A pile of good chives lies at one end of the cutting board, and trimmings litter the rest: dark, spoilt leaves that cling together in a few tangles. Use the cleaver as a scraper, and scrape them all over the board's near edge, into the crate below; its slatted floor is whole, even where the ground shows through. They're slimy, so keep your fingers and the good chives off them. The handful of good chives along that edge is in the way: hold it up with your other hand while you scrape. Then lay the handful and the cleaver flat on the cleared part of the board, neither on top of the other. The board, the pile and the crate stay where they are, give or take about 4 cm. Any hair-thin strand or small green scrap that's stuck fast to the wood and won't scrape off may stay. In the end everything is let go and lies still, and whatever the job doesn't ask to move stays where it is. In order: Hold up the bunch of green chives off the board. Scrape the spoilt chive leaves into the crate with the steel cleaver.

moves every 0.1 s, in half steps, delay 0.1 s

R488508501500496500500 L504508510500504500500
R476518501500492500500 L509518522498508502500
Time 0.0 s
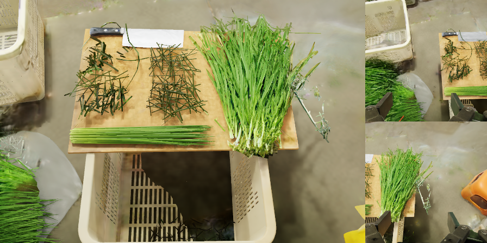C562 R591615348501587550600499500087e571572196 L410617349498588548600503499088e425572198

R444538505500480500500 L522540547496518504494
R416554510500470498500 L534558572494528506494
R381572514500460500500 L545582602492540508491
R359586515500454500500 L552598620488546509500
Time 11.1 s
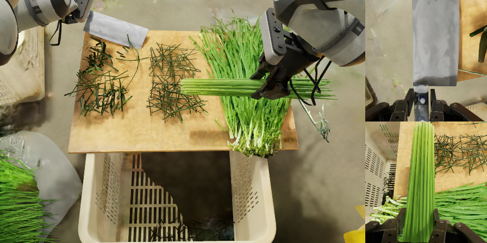C562 R546679373455589499499501600044e570546281 L428703454513592538467540414029e420583330

R591476562502498492490 L501478488
R557488549499498488490 L501478488
R532496542499498486490e463512528 L501478488
R516500537499500486490e465510524 L499480488
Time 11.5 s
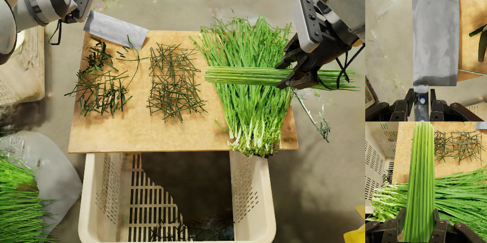C562 R558675376452588499499500600044e572546282 L429703454513592538466540415029e420583330

R510500534501500486490 L499484488
R512498533501500488490 L498490490
R514496533501500488490 L498496494
R514498531501502488490
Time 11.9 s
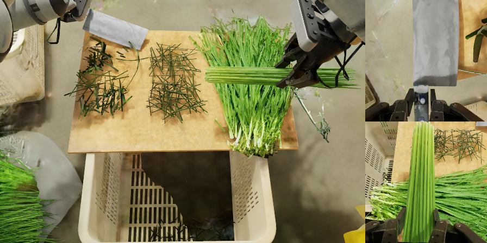C562 R558676378454589499498500600044e570547283 L429700453513592538465540415029e420580329

R511500521500502490490 L498504502
R506502510498502494490 L500504504
R502502502 L500504506
L502502506
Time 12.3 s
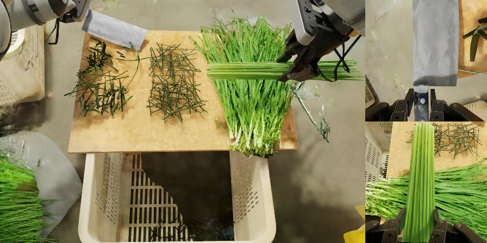C562 R560676381458591499498500600044e567548285 L428700452513592538466540415029e420580328

R500496496 L502502506
R498494496 L502502506
R498494496 L500502506
R496494496 L500502506
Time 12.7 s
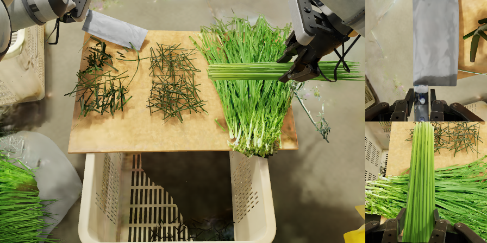C562 R560676381459591499499500600044e567548286 L429700452513592538466540415029e420580328

R494494496 L500502506
R494494496 L500502506
R496494498 L500502506
R496494498 L500504506
R496494500 L500504504
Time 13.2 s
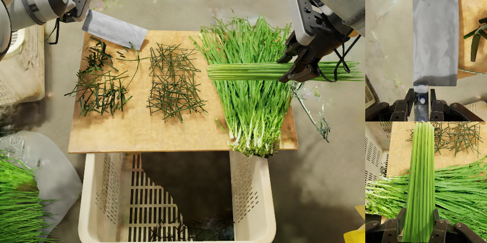C562 R560676381459591499499501600044e567548286 L429700453513592538466540415029e420580328

R496494500
R496494498
R498496498
hold
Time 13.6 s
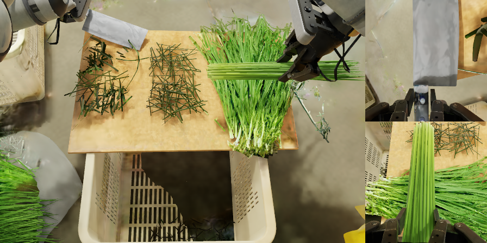C562 R560675381458591499499500600044e567548285 L428701453513592538466540415029e420581329

hold
R502502496
R502504496
R502504496
R502504496 L500498490
R502504496 L497498484
R502504498 L488500463498496498490
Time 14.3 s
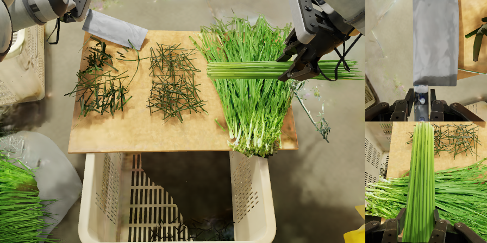C562 R559675381458591499498500600044e568548285 L429701453513592538466540415029e420581329

L481500443498494498490
L470496417500488500490
L465490400500484500490
L462486382500482500490
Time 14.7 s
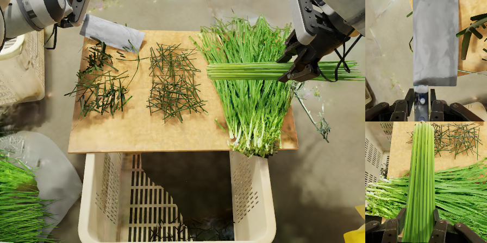C562 R560675381458591499499501600044e568548285 L426702449513592538469540414029e418579327

L462486372498478500490
L463484368498476502490
L465484366498476502490
L467486363498476502490
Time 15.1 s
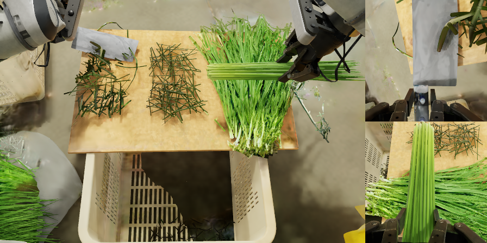C562 R560675381458591499499501600044e568548285 L420702435509591539478540411029e417571321

L467486361498476502490
L469488361498476502490
L471486361500476502490
L475486361500476502490
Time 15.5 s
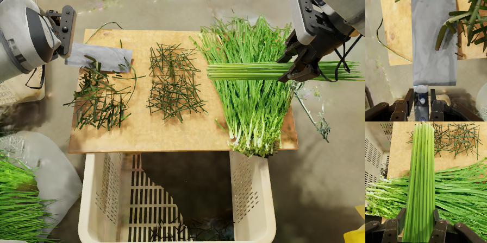C562 R560675381458591499499501600044e568548285 L416702420505592540489540409029e418564315

L479486361500476502490
L485486361500476502490
L489484362500476502490
L493484362500476502490
